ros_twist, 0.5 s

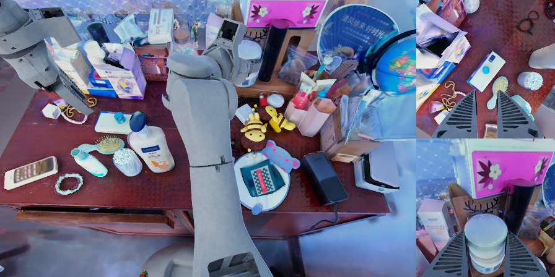R 811 -122 140, 80 -32 -50, -37 -93 0, 84. L 589 272 150, 6 -7 -100, -76 -65 0, 45. Base. Camera 303 -86 567, 47 7 -88, 13 -99 -1

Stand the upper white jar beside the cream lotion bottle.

right_twist: {linear: {x: -0.032, y: 0.005, z: 0.033}, angular: {x: 0.00, y: 0.00, z: -0.01}}
right_gripper: {position: 0.070}
left_twist: {linear: {x: 0.000, y: 0.000, z: 0.000}, angular: {x: 0.00, y: 0.00, z: 0.00}}
left_gripper: {position: 0.046}
cmd_vel: {linear: {x: 0.000, y: 0.000}, angular: {z: 0.000}}
